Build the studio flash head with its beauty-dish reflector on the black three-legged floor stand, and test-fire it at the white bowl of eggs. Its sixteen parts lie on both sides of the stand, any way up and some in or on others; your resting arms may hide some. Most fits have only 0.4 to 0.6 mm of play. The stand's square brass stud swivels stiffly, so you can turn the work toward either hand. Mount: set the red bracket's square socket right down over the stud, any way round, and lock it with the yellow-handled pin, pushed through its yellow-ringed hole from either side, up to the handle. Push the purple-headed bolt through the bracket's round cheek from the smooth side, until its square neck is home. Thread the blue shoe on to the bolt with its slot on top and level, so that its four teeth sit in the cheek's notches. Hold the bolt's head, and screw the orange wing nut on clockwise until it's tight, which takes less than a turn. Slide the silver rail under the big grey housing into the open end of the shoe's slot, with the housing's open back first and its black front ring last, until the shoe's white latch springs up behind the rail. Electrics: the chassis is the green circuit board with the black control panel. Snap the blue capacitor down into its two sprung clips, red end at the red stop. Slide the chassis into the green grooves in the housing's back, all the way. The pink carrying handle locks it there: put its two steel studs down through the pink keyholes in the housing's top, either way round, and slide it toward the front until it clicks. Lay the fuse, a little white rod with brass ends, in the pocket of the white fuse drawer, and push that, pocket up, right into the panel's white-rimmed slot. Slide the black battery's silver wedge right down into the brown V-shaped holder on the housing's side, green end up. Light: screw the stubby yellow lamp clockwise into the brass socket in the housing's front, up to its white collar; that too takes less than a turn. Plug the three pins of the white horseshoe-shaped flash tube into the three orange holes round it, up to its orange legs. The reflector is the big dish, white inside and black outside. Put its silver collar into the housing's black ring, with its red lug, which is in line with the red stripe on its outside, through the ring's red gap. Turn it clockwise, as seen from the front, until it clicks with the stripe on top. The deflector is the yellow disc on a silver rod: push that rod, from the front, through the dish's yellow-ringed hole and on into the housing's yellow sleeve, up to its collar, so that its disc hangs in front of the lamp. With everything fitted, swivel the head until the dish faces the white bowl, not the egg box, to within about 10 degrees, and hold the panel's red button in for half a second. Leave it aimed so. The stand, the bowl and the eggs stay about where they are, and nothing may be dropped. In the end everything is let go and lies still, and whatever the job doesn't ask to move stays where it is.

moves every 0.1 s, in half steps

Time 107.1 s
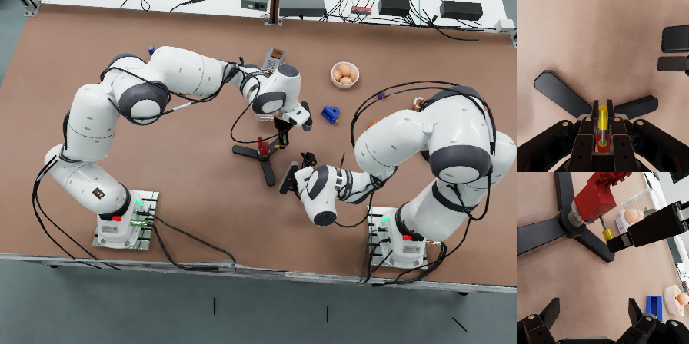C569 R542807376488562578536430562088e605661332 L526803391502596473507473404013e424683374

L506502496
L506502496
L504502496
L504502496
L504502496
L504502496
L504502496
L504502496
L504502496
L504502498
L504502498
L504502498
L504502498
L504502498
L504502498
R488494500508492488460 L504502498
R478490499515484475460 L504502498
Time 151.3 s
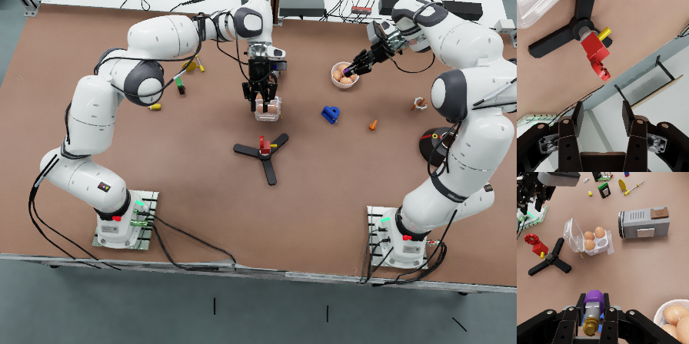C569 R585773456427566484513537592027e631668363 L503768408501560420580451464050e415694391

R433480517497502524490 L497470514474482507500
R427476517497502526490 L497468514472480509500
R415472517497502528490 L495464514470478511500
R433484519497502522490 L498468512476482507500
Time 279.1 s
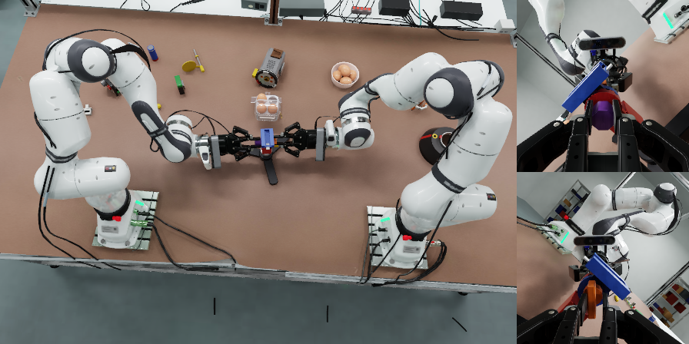C569 R517789391400502497496432573024e628677374 L505788388600495505507572431027e382686397

R574498493516480497540 L482532495498498510490
R570490487526470497540 L482532495498498510490
R562482487532462497540 L482532495498498510490
R552476494536460495540 L482532495498498510490
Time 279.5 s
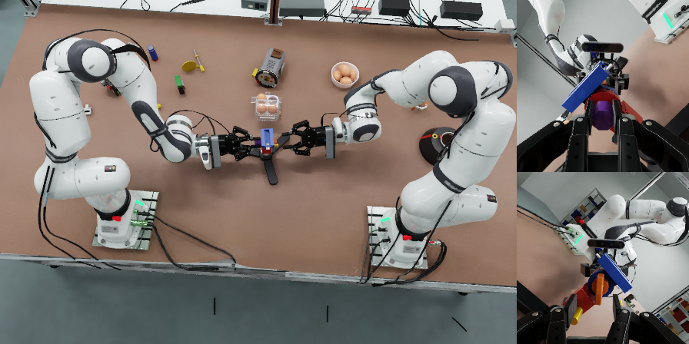C569 R525790391401505485487424564057e631676373 L505788388600495505507572431027e382686397

R546472498538458494538 L482532495498498510490
R544472498540458494525 L482532495498498510490
R544474500540456492512 L482532495498498510490
R542476500538456492500 L482532495498498510490
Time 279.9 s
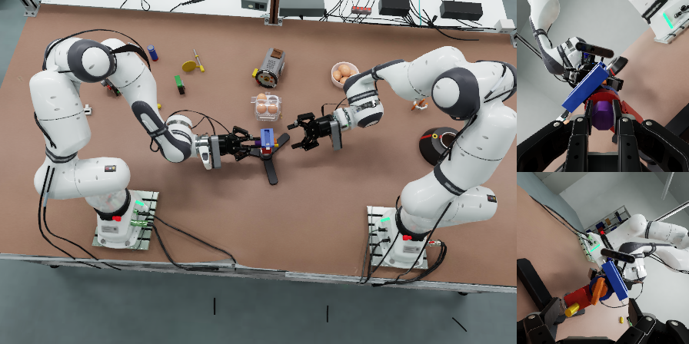C569 R529787392406512467474414543088e632673370 L505788388600495505507572431027e382686397

R540476502538456492500 L482532495498498510490
R538478504538456492500 L482532497498498510490
R536478507538456490500 L482532497498498510490
R536478509538456490500 L482532497498498510490
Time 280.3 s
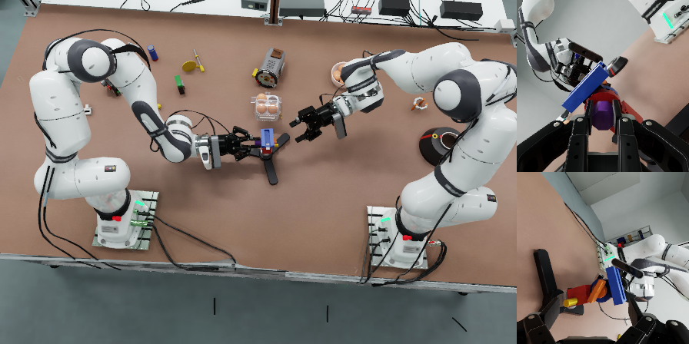C569 R532784394415522453465408520088e631671368 L505788388600495505507572431027e382686397

R534478511538456490500 L482532497498498510490
R533478513538456490500 L482532497498498510490
R533478515538456490500 L482532497498498510490
R533480519538456490500 L482532497498498510490
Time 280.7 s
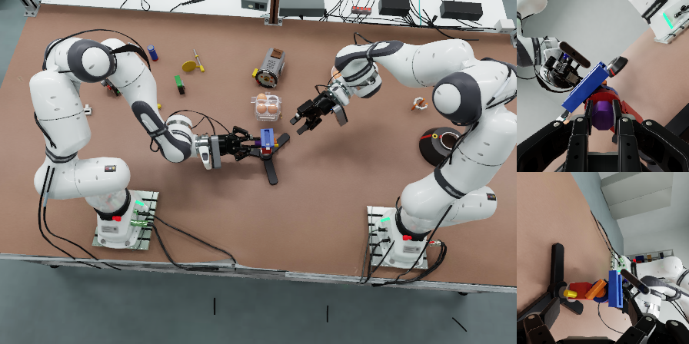C569 R533781398426535443461408494088e629670365 L505788388600495505507572431027e382686397

R531482523538456490500 L482532497498498510490
R531482527536456491500 L482532497498498510490
R529484529536456491500 L482532497498498510490
R527486533536454491500 L482532497498498510490
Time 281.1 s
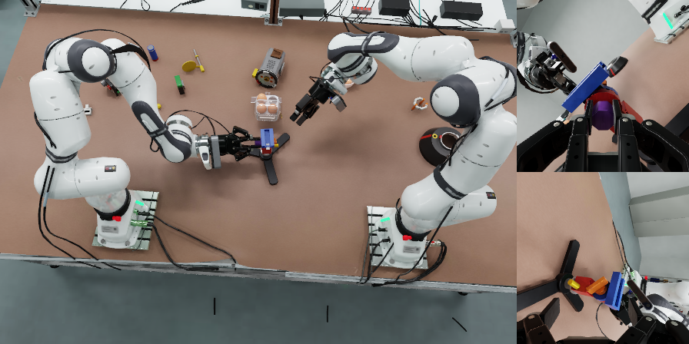C569 R533777402439549438463413468088e627669364 L505788388600495505507572431027e382686397

R525488535536454489500 L482532497498498510490
R524490539536454489500 L482532497498498510490
R522494541534458489500 L482532497498498510490
R522498541528462489500 L482532497498498510490
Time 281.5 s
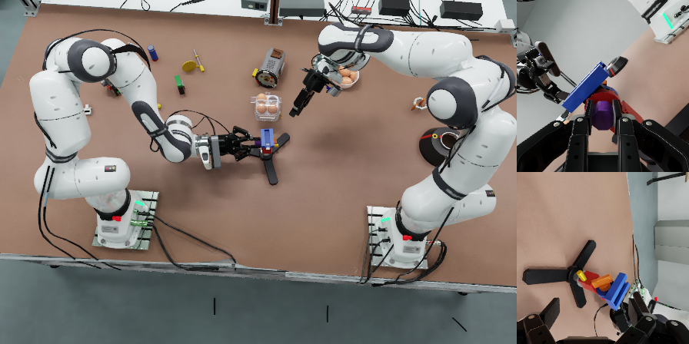C569 R532774407453563438470422445088e625669364 L505788388600495505507572431027e382686397

R524504537524466489500 L482532497498498510490
R525510533518472489500 L482532497498498510490
R525514531514476489500 L482532497498498510490
R525516529510478490500 L482532497498498510490
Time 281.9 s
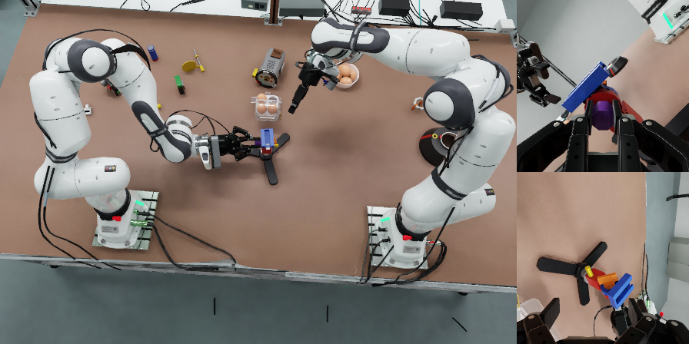C569 R531772411461570441476430433088e622670364 L505788388600495505507572431027e382686397

R525516529510480490500 L482532497498498510490
R525516529510480490500 L482532497498498510490
R527516525508482490500 L482532497498498510490
R529516519504488490500 L482532497498498510490
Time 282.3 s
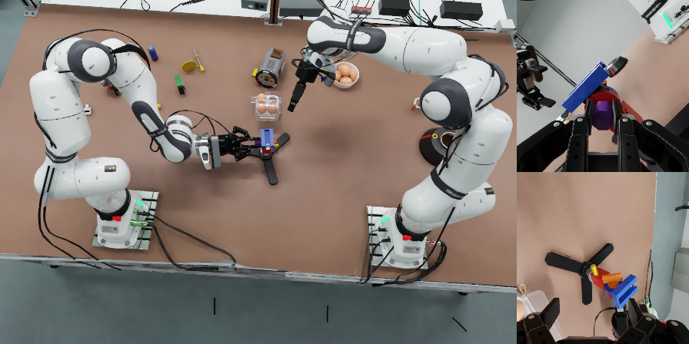C569 R531772413465574442480434427088e621671365 L505788388600495505507572431027e382686397

R531518515502492490500 L482532497498498510490
R533518513500494490500 L482530497498498510490
R535518513500494490500 L482532497498498510490
R534518511500494490500 L482532497498498510490
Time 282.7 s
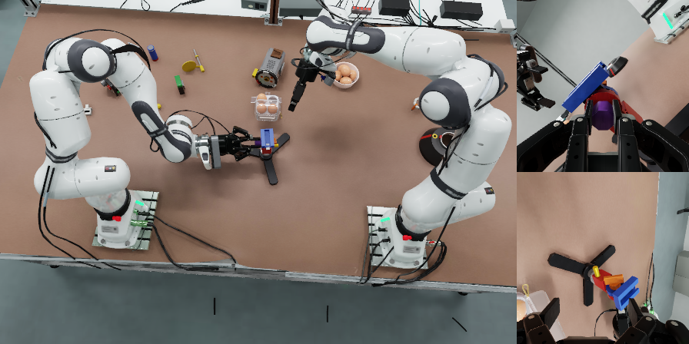C569 R532773414468575442481435426088e621671365 L505788388600495505507572431027e382686397

R526516509498496492500 L482532497498498510490
R514510505498498494500 L482532497498498510490
R504506504 L482532497498498510490
L482532497498498510490
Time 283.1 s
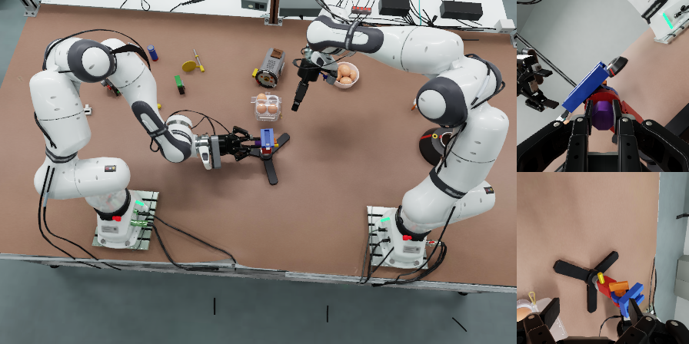C569 R535775415471575441480435427088e620672367 L505788388600495505507572431027e382686397

L482532497498498510490
R500496498 L482530497498498510490
R502496498 L482530497498498510490
R502496498 L482532497498498510490
R502498498 L482530497498498510490
R502498498 L482530497498498510490
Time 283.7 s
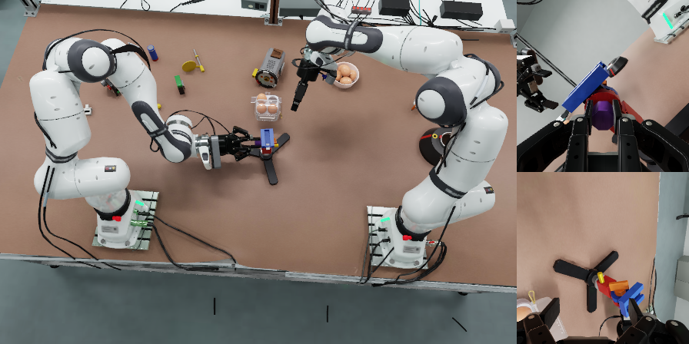C569 R534775415471575441480435427088e620673367 L505788388600495505507572431027e382686397

R502498498 L482532497498498510490
R502498498 L482532497498498510490
R502498498 L482530497498498510490
R502498498 L482532497498498510490
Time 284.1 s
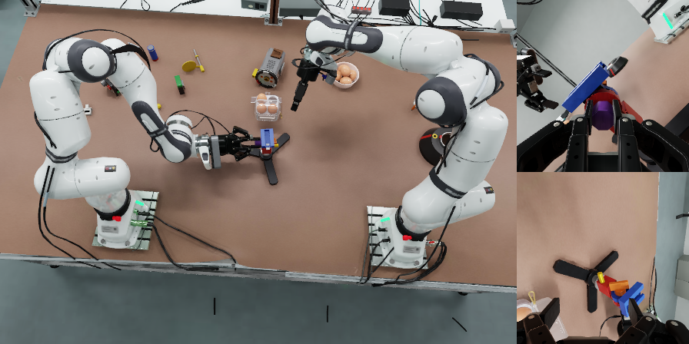C569 R534774415471575441480435427088e620673367 L505788388600495505507572431027e382686397

R502498498 L482532497498498510490
R502498498 L482532497498498510490
R502498498 L482532497498498510490
R502498498 L482532497498498510490
R502498498 L482530497498498510490
L482530497498498510490
R497496514512488498500 L482530497498498510490
R491496530522474497500 L482532497498498510490
R480494545530464497500 L482532497498498510490
R468492553532458497500 L482530497498498510490
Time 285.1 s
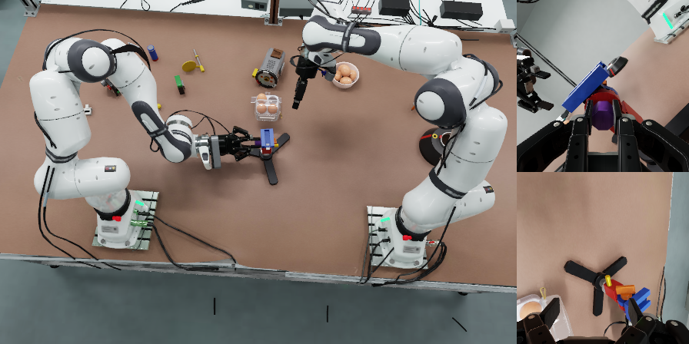C569 R535773419480582447485444419088e618673366 L505788388600495505507572431027e382686397

R460496560532454499500 L482530497498498510490
R459504566530452499500 L482530497498498510490
R459514570528452499500 L482530497498498510490
R459520574528452497500 L482532497498498510490
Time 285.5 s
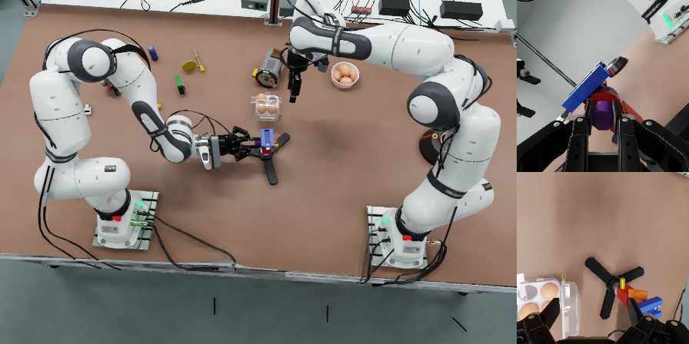C569 R531771426493592461502461408088e613674366 L505788388600495505507572431027e382686397

R457524574526452495500 L482530497498498510490
R457526574526452495500 L482530497498498510490
R455526574526452493500 L482530497498498510490
R455528574528450493500 L482530497498498510490
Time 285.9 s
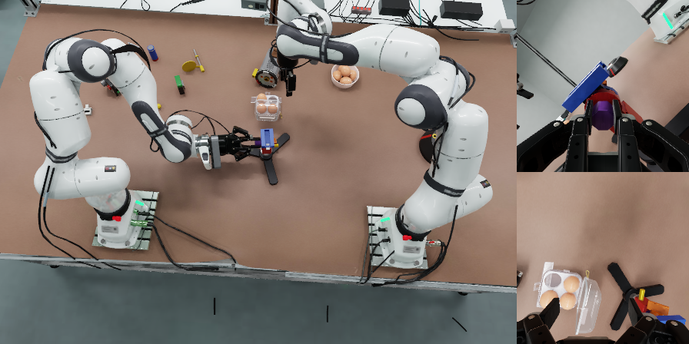C569 R527772436505597476520475405088e607679368 L505788388600495505507572431027e382686397

R455528574528450491500 L482530497498498510490
R453530572526450491500 L482530497498498510490
R451532574526450491500 L482530497498498510490
R451536574528450491500 L482530497498498510490
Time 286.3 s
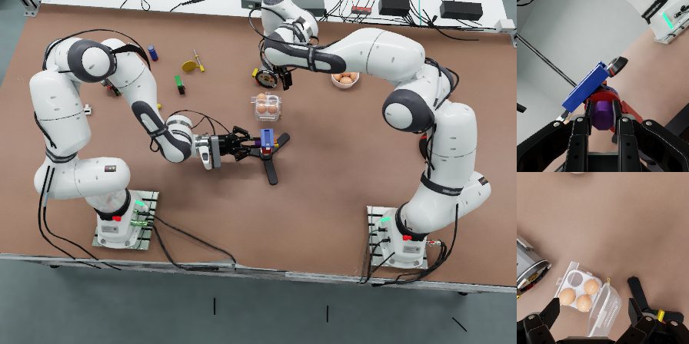C569 R523773444515599493540487409088e601684369 L505788388600495505507572431027e382686397

R451538574528452491500 L482530497498498510490
R453540572528452489500 L482530497498498510490
R455542570528450489500 L482530497498498510490
R457542568527450487500 L482530497498498510490
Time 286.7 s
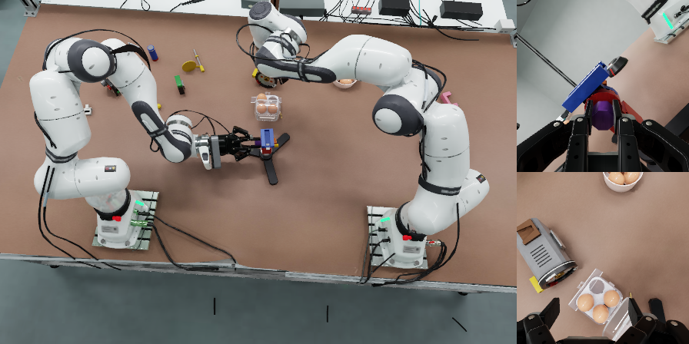C569 R519776454521597513558498419088e596687369 L505788388600495505507572431027e382686397

R459544566527450485500 L482530497498498510490
R460544562527450483500 L482530497498498510490
R462546558527450483500 L482530497498498510490
R464546554527452483500 L482530497498498510490
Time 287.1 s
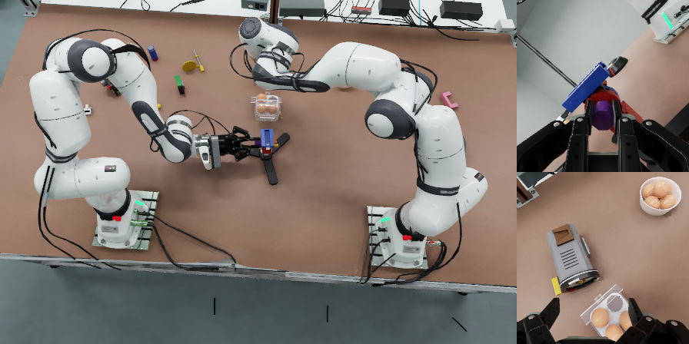C569 R514778463523592533575505434088e592690368 L505788388600495505507572431027e382686397

R472548547525452481500 L482530497498498510490
R478550541523454479500 L482530497498498510490
R483548533521458479500 L482530497498498510490
R487546527521460481500 L482530497498498510490
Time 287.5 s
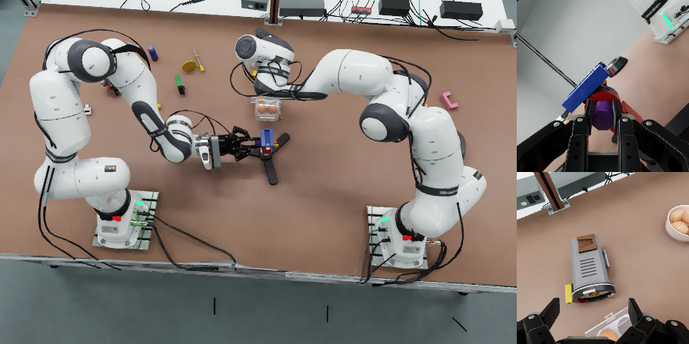C569 R512782469523584550586506450088e589692367 L505788388600495505507572431027e382686397

R491544520517464483500 L482530497498498510490
R493542514515466483500 L482530497498498510490
R496540512511472486500 L482530497498498510490
R498536508510478488500 L482530497498498510490
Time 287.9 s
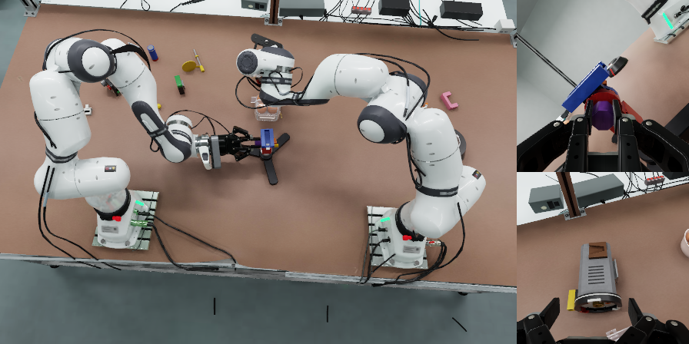C569 R511785473521577560592505462088e589692367 L505788388600495505507572431027e382686397

R498534504506482490500 L482530497498498510490
R498534504502488492500 L482530497498498510490
R498536504500490494500 L482530497498498510490
R498538508500492496500 L482530497498498510490
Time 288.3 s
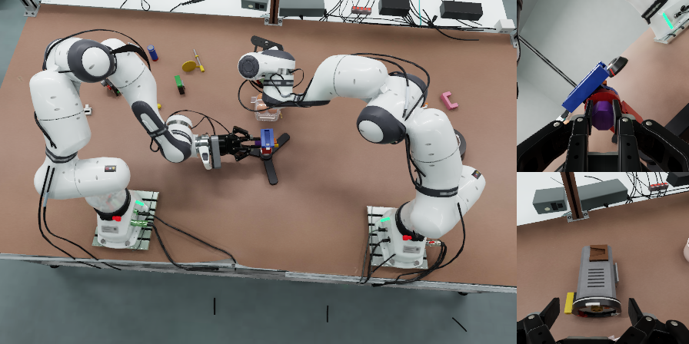C569 R512786474521575562594503465088e588692367 L505788388600495505507572431027e382686397

R496538506500492496500 L482530497498498510490
R494536504500492496500 L482530497498498510490
R492532500498492496500 L482530497498498510490
R490530498498492496500 L482530497498498510490
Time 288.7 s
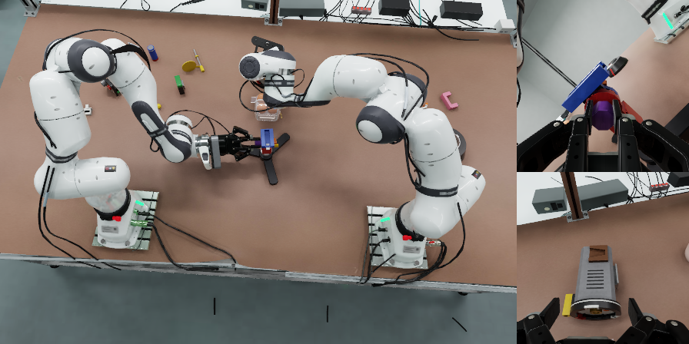C569 R512787475521575563594503465088e588693367 L505788388600495505507572431027e382686397

R490528498498494498500 L482530497498498510490
R490528498498494498500 L482530497498498510490
R492524498498494496500 L482530497498498510490
R494518500500494496500 L482530497498498510490
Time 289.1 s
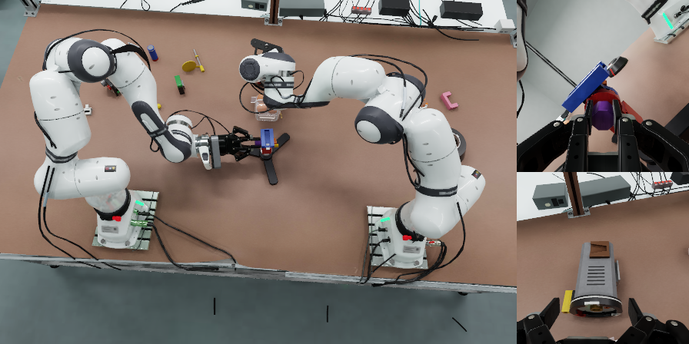C569 R512791474520575562594502467088e588694367 L505788388600495505507572431027e382686397

R496506502 L482530497498498510490
R496498504 L482530497498498510490
R498494504 L482530497498498510490
R498494504 L482530497498498510490
